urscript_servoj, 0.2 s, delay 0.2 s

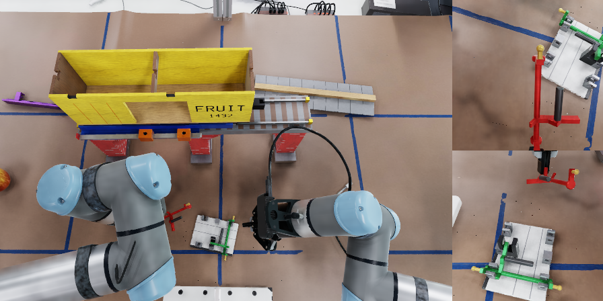R joints 17 -74 98 -33 105 -3, 266 -78 49, 1 60 -80, 100 -1 0, 0. L joints -21 -132 -98 80 -250 -186, 282 157 58, -4 -27 -96, -96 -25 11, 5. Camera 188 -17 806, 35 -1 -94, -1 -100 1
servoj([0.2889, -1.2921, 1.7035, -0.5689, 1.8316, -0.0448]) # right
rq_move(254) # right
servoj([-0.3717, -2.3009, -1.7062, 1.3996, -4.3669, -3.2436]) # left
rq_move(239) # left

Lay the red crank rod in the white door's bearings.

rq_move(255) # right
servoj([-0.3158, -2.4074, -1.6243, 1.2739, -4.1584, -4.2542]) # left
rq_move(255) # left
